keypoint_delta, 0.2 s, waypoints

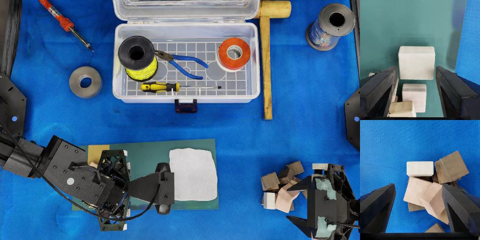R 217 692 -25, -57 82 5, 7 -1 100, 45. L -133 752 2, 0 100 -1, 3 -1 -100, 33. Camera 785, -1 98 20, 100 1 0

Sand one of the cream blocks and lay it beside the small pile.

R501499499499500506500501497 L498505501497500535499499469
